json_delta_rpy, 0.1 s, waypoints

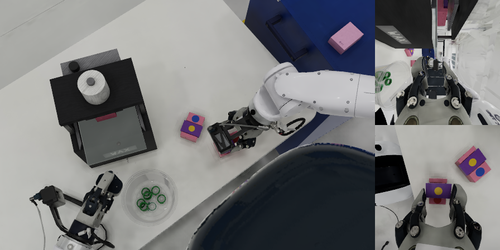R 357 -216 51, 12 48 -87, 97 -24 0, 56. L 443 73 180, 44 -90 0, -1 0 100, 32. Camera 207 51 1052, 24 -20 -95, -65 -76 0

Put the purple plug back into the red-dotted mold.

{"right": {"position": {"x": -1.3, "y": 0.4, "z": -13.0}, "rotation": {"roll": -0.1, "pitch": 0.1, "yaw": 0.0}, "grip": 0.35}, "left": {"position": {"x": 0.2, "y": 0.5, "z": 0.4}, "rotation": {"roll": -0.3, "pitch": 0.0, "yaw": 0.0}, "grip": 0.27}}
